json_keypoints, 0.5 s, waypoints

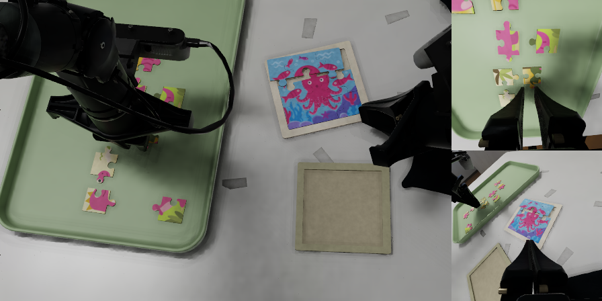R 311 -55 34, 34 74 -58, 69 -62 -38, 0. L 280 221 26, -2 1 -100, -11 -99 0, 15. Camera 1 0 709, 36 15 -92, 6 -99 -14
{"right": {"points": [270.1, -143.8, 104.0, 304.5, -49.2, 37.9, 318.3, -61.6, 30.4]}, "left": {"points": [282.8, 220.0, 146.0, 278.2, 203.0, 26.0, 282.3, 238.2, 26.1]}}

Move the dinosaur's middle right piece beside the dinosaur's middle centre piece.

{"right": {"points": [270.2, -143.7, 104.0, 304.5, -49.2, 37.8, 318.3, -61.5, 30.3]}, "left": {"points": [275.2, 215.3, 137.6, 270.8, 199.3, 17.5, 274.8, 233.8, 17.8]}}
